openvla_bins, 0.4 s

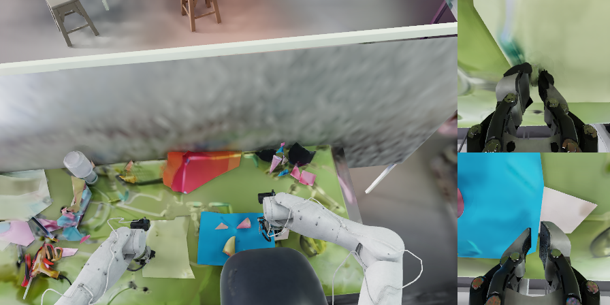R 174 306 1242, 3 50 86, 99 -10 3, 10. L -317 407 1219, 3 50 87, 100 -2 -2, 8. Camera 1271, -2 -50 -87

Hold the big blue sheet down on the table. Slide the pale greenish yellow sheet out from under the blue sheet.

155 127 130 129 138 143 49 120 130 129 128 128 128 0
